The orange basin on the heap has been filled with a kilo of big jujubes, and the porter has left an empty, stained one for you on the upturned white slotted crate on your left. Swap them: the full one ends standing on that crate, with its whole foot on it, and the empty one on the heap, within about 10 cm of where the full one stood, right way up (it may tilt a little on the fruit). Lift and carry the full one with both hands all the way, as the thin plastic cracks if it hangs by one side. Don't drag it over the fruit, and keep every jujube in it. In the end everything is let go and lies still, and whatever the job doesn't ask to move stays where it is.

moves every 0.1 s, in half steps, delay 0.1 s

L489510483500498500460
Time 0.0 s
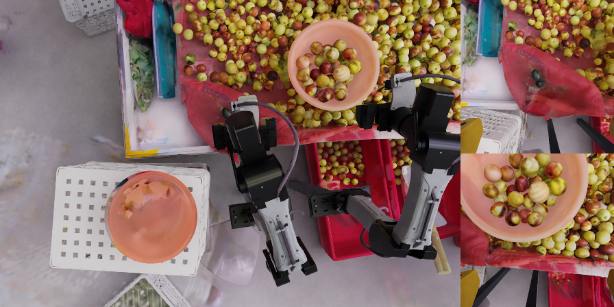C588 R596721282492588547599502513094 L507718270496586551599498512094

L476522466498496502460
L457538437494484506477
L448540418491476511495
L435548401485466515500
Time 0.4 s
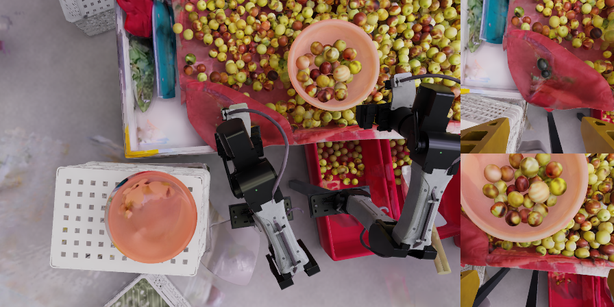C588 R596721282492588547599502513094 L502726261492589545598498521050

L424556394480456521500
L416562389476450524500
L414564385472448524500
L414566385470448524500
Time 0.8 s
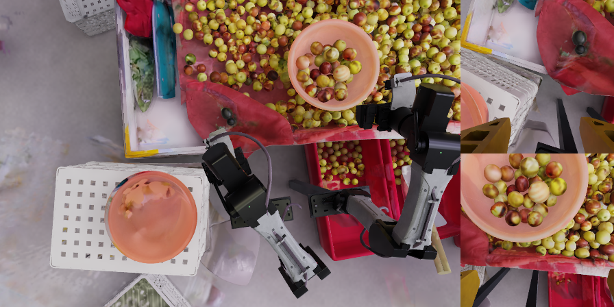C588 R596721282492588547599502513094 L490737243475592530588509546050

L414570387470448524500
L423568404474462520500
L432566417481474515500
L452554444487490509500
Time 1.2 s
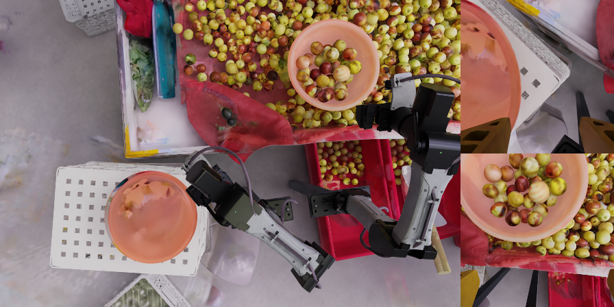C588 R596721282492588547599502513094 L476749227461592510572523566050

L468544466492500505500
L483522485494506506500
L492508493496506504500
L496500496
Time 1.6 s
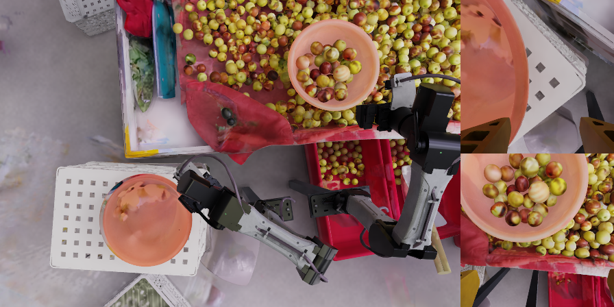C588 R596721282492588547599502513094 L473755224460592507571526566050

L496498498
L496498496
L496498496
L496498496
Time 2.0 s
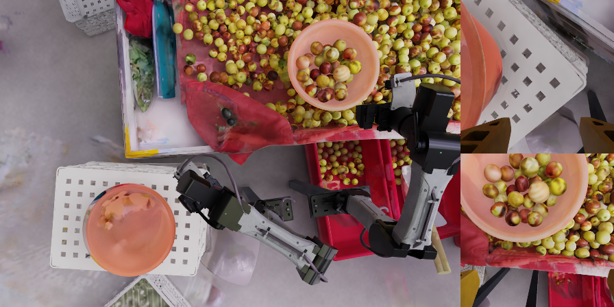C588 R596721282492588547599502513094 L472755223460591507571526565050

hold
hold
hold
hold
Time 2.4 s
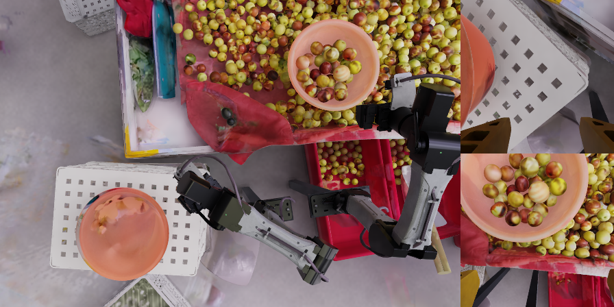C588 R596721282492588547599502513094 L472755223459591507572527564050

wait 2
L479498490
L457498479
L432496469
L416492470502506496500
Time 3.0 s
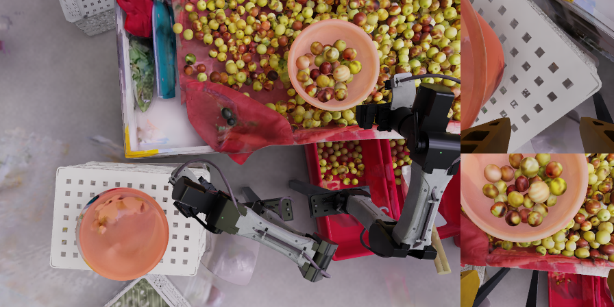C588 R596721282492588547599502513094 L466756218459591503568529567050

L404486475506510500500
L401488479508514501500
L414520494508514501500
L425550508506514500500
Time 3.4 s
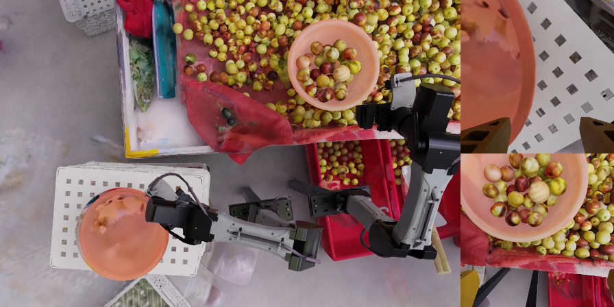C588 R596721282492588547599502513094 L450757210458591502567529568050

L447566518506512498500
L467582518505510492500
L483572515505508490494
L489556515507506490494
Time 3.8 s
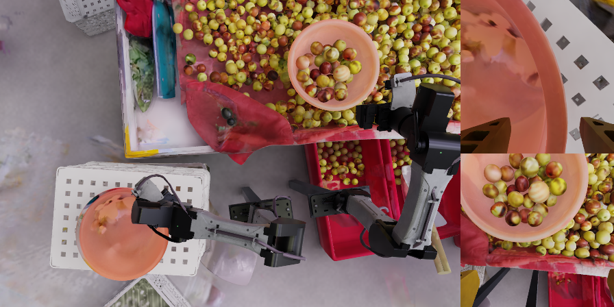C588 R596721282492588547599502513094 L441767211457590504569530566047

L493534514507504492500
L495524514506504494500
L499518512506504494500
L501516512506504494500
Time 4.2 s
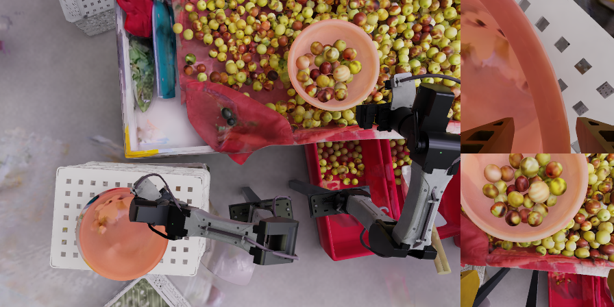C588 R596721282492588547599502513094 L440770212457590505569530566045

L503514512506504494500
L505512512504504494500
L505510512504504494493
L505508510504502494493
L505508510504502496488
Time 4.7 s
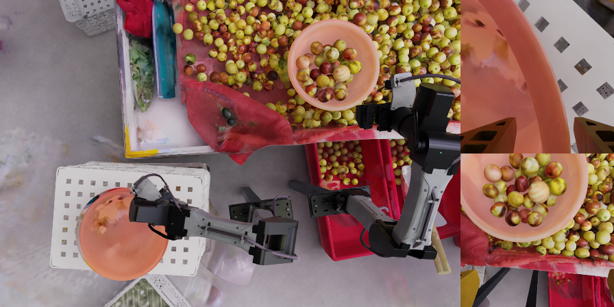C588 R596721282492588547599502513094 L440770212457590505570529566038

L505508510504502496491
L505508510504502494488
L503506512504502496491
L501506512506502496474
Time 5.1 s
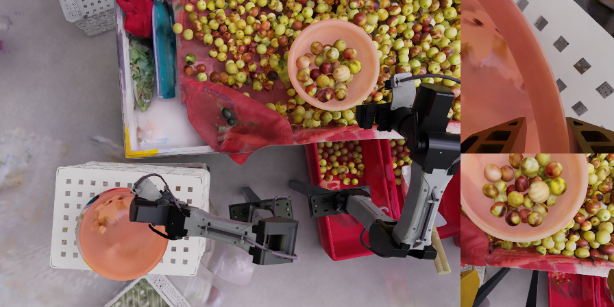C588 R596721282492588547599502513094 L440771212458591505570529565022

L501506512506502496477
L501504510504502496486
L501502510504502496486
L501490508504502496486
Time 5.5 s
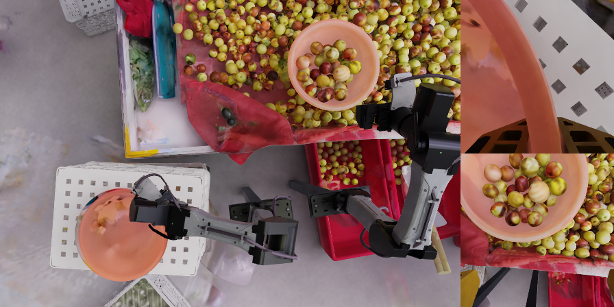C588 R596721282492588547599502513094 L440771212458591505570529565014

L501476508
L497458508
L496446506
L488446503502500506490
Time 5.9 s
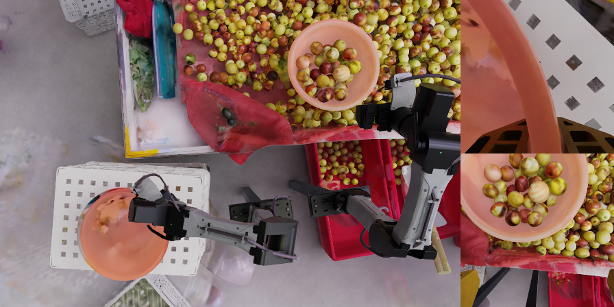C588 R596721282492588547599502513094 L443769213464593507572524565014

L482448503501500510490
L478454500499500514490
L478460498499498514490
L480464497497498512490
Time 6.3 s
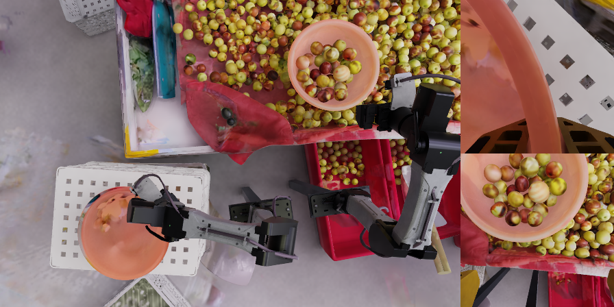C588 R596721282492588547599502513094 L443767213465593508573522565014

L480464497497498512490
L480464497497500514490
L478464496497500514490
L482470495497500512490
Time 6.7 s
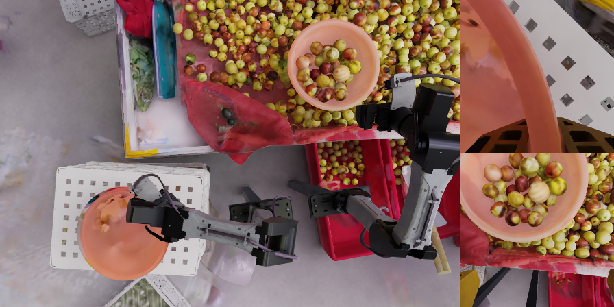C588 R596721282492588547599502513094 L442765213463593508572522566014

L486476495497500510490
L492484495498500506490
L496488496
L496490496
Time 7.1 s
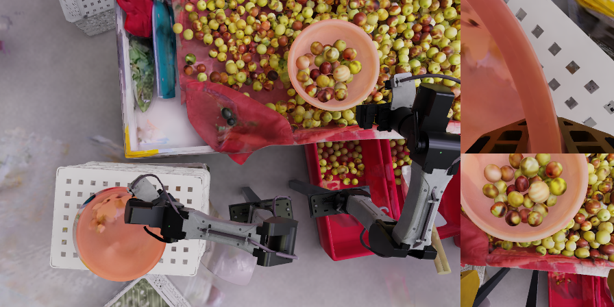C588 R596721282492588547599502513094 L441763214461592508571524566014

L498494498
hold
hold
hold
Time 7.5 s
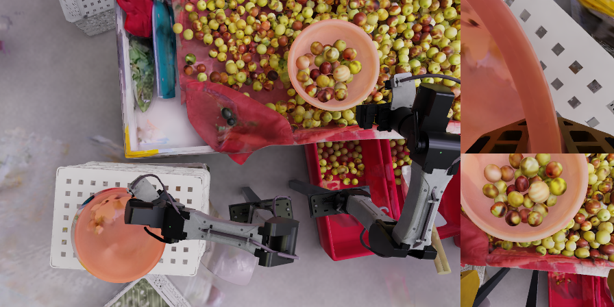C588 R596721282492588547599502513094 L441762213460591508571526565014

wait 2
L479500492
L459500485
L424506474
L404520467500500494490
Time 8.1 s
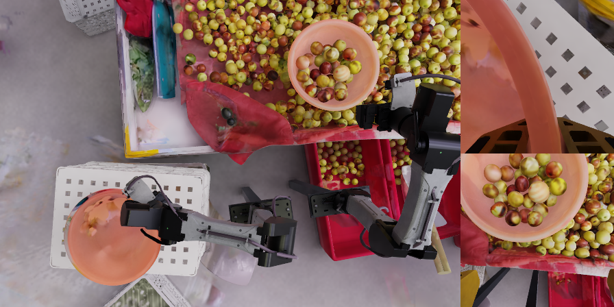C588 R596721282492588547599502513094 L434759211456590507570529566014

L389528462501502492490
L380526463503504492490
L380524463505506492490
L384526465505506492490
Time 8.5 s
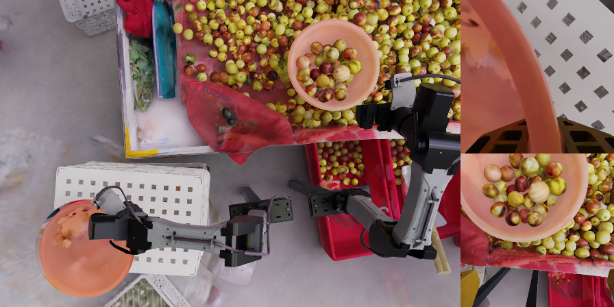C588 R596721282492588547599502513094 L412759203456590504569531566014

L398536470507506490490
L410546475507504492490
L441564484507504490490
L467580491507504490490
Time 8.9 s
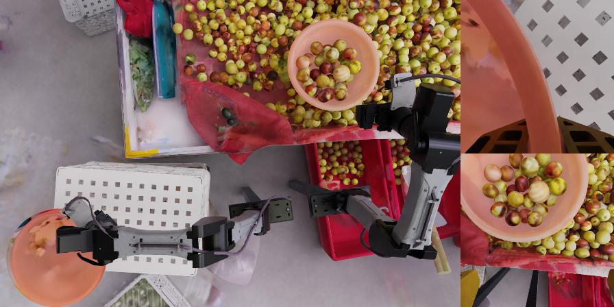C588 R596721282492588547599502513094 L395761198456589504569531566014

L488578499507504490490
L496570504507504490490
L510560505507502488490
L516562503507502484490
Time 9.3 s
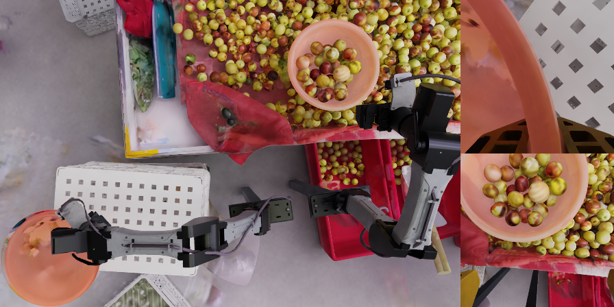C588 R596721282492588547599502513094 L391764197453588504569533565014

L518562503507502484490
L518560503507502484490
L518560503507502484490
L518560503507502484490
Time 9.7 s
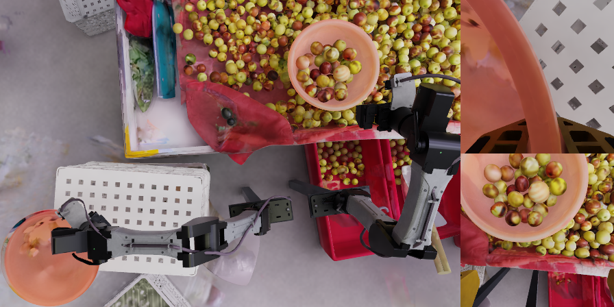C588 R596721282492588547599502513094 L392765197454589505569532565014

L514550503507502486490
L510532503505500490490
L504510502
L504508502
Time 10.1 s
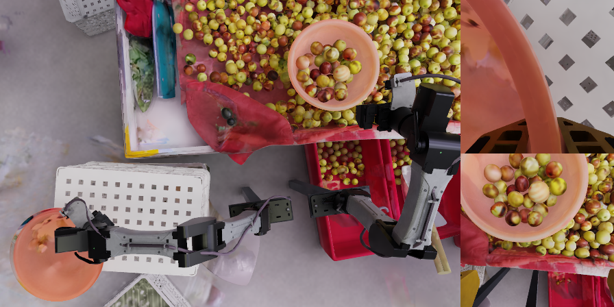C588 R596721282492588547599502513094 L393771197458591506571528565014

L504508502
L504508502
L504508502
L504508502
L504508502
L502508502
L502508502
L502506502
L502506502
L502504502
L500504502
L500504502
L500504502
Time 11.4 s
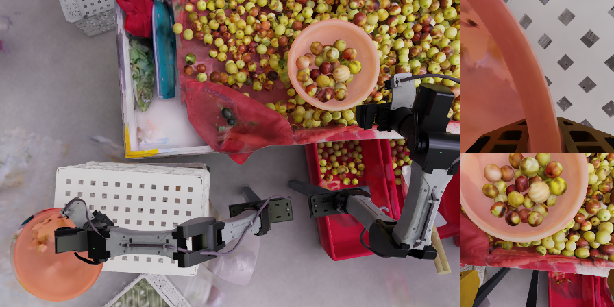C588 R596721282492588547599502513094 L393771198459591507571527565014

L502504502
L502504502
L502504502
L502504502
L502504500
L502504500500500500537
L502504500500500500537
L502500498498500500525
L496480494494502506500
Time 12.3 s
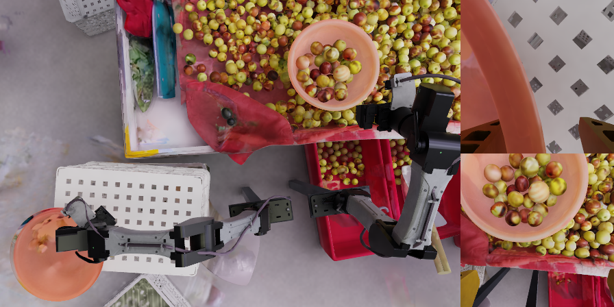C588 R596721282492588547599502513094 L395775199463592510571521567049

L493472491491504509500
L493472491491504509500
L499450492491502507500
L507428490493502508500
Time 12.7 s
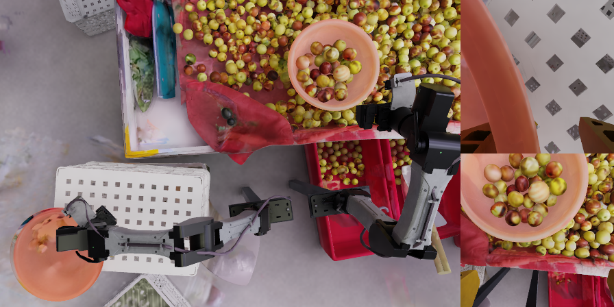C588 R596721282492588547599502513094 L395776199463593510572521566049

L515384491495502510500
L515340493495502516500
L545328519497504518500
L575342548499508516500
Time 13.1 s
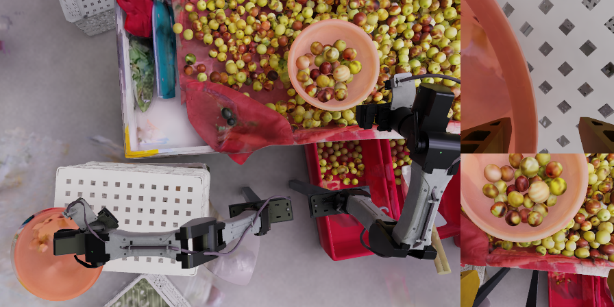C588 R596721282492588547599502513094 L401762198466594509573520566049

L609386578503512508500
L629434604508518499500
L638474615511522489500
L638488615515524485500
